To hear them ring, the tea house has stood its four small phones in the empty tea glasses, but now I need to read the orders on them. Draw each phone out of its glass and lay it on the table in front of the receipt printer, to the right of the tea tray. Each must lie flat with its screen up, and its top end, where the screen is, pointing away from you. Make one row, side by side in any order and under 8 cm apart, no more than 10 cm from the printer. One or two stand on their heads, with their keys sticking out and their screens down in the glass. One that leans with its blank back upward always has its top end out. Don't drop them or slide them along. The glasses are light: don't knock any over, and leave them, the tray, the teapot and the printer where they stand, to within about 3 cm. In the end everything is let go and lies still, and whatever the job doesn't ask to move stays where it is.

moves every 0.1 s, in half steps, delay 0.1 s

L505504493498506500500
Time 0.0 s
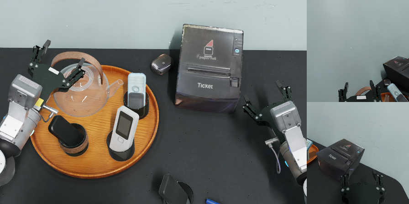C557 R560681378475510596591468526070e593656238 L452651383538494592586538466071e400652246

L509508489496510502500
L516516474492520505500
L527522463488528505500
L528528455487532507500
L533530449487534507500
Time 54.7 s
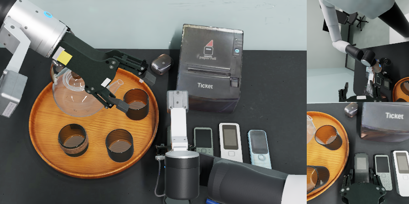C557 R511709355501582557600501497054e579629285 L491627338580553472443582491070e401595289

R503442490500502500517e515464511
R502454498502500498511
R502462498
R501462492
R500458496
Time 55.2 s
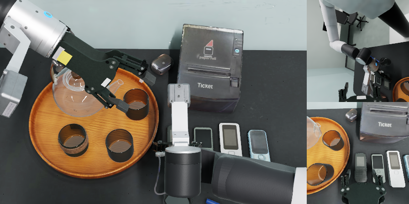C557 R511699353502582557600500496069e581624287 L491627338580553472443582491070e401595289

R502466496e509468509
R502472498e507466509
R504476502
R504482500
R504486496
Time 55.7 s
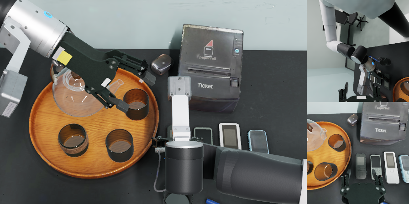C557 R511692352502582557600500496069e583618288 L491627338580553472443582491070e401595289

R502484496e503470508
R502482498e501462510
R502480504
R498488502
R500496498
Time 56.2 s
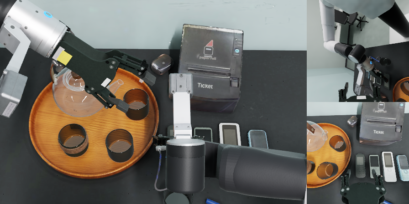C557 R511689351502582557600500496069e583614289 L491627338580553472443582491070e401595289

hold
hold
hold
hold
hold
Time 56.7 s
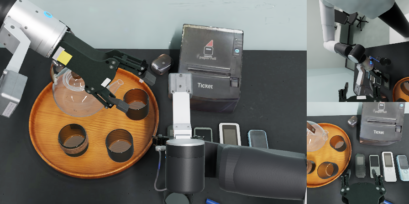C557 R511689351502582557600500496069e583613289 L491627338580553472443582491070e401595289

hold
hold
hold
hold
hold
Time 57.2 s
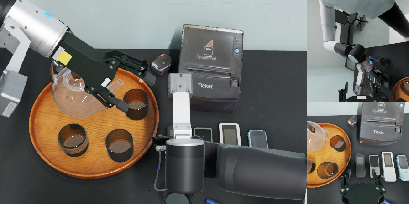C557 R511689351502582557600500496069e583613290 L491627338580553472443582491070e401595289

hold
hold
hold
hold
hold
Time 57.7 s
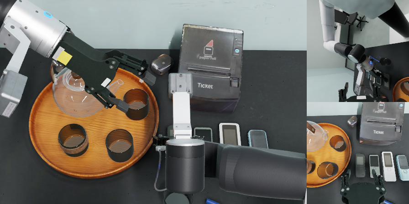C557 R511689351502582557600500496069e583613290 L491627338580553472443582491070e401595289

done
